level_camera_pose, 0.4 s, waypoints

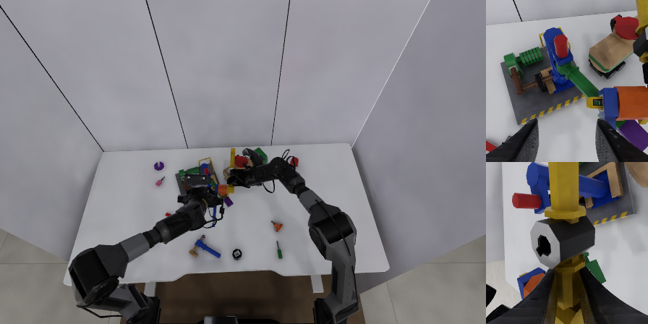R -43 871 502, -74 66 16, 67 73 11, 16. L -139 847 442, -1 72 69, 100 5 -4, 44. Camera 1071, 0 83 56, 100 1 0
R489718375426566516567573511016 L465712361499572569600505496044

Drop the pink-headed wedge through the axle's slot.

R489718376426566516567573511000 L432724383510561578595516475044
